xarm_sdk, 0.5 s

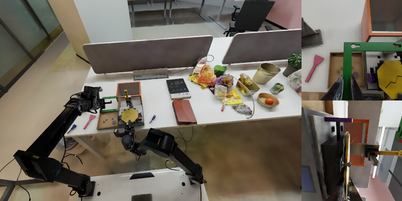R 356 65 87, 100 4 -5, 5 0 100, 3. L 422 224 230, 64 1 -77, 2 -100 0, 14. Camera -89 -68 831, 64 -3 -77, -9 -100 -3
right.set_servo_cartesian([356.3, 64.7, 86.8, 92.8, -0.1, 92.0])
right.set_gripper_position(29)
left.set_servo_cartesian([421.9, 224.4, 229.5, -180.0, -39.9, 0.8])
left.set_gripper_position(131)

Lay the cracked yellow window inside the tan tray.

right.set_servo_cartesian([353.8, 65.5, 122.8, 90.3, 0.2, 92.1])
right.set_gripper_position(0)
left.set_servo_cartesian([421.6, 224.7, 229.6, -179.9, -39.8, 0.8])
left.set_gripper_position(1)
